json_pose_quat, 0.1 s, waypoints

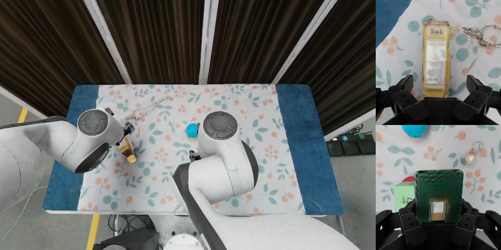R 396 -43 161, 0 -1 -100, 13 -99 1, 62. L 448 323 94, 17 18 -97, 73 -68 0, 85. Camera 231 -10 864, 38 8 -92, 15 -99 -3
{"right": {"position": [0.396, -0.043, 0.161], "rotation": [0.005, 0.998, 0.067, 0.002], "gripper": 0.062}, "left": {"position": [0.448, 0.323, 0.094], "rotation": [0.050, -0.910, -0.395, -0.116], "gripper": 0.085}}

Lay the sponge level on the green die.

{"right": {"position": [0.386, -0.045, 0.162], "rotation": [0.000, 0.998, 0.062, 0.001], "gripper": 0.023}, "left": {"position": [0.449, 0.328, 0.095], "rotation": [0.050, -0.909, -0.396, -0.118]}}
